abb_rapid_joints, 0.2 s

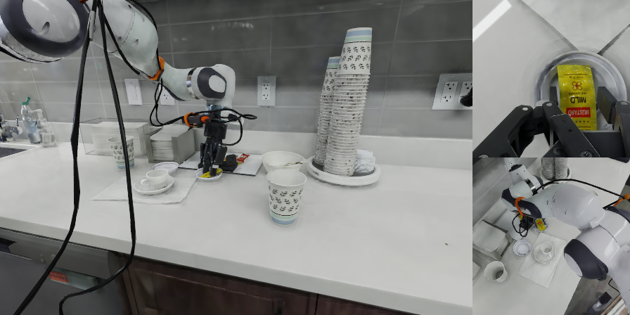R joints -1 49 -1 -69 -3 99 18, 659 -41 25, -35 -5 -94, 29 94 -16, 46. Camera 141 -562 343, 74 58 -35, 61 -79 -2
MoveAbsJ [-1.3,48.9,-1.4,-69.3,-2.9,98.8,18.1], vmax, fine, tool0;
g_MoveTo 46.4;

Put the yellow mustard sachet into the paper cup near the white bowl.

MoveAbsJ [-1.3,49.2,-1.4,-69.7,-2.7,100.3,18.2], vmax, fine, tool0;
g_MoveTo 46.8;
